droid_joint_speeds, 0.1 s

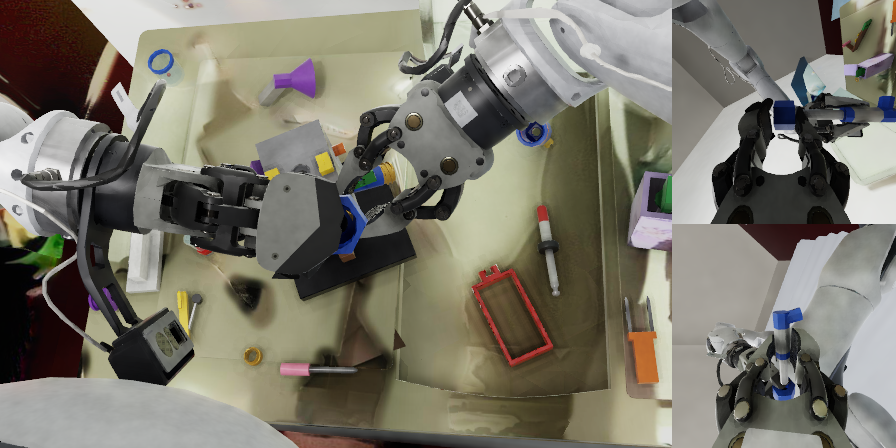R joints 15 -36 -20 -99 93 53 61, 289 -74 336, -49 78 -40, -67 -63 -40, 20. L joints -24 -42 23 -130 116 10 12, 248 -84 426, -10 -97 -22, 39 17 -90, 27. Camera 105 -205 847, 31 25 -92, 11 -97 -23

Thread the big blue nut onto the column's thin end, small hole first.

[0.01, -0.01, 0.00, 0.01, 0.00, 0.01, 0.02, 1.00, -0.03, 0.03, -0.01, -0.03, -0.01, -0.02, 0.02, 1.00]
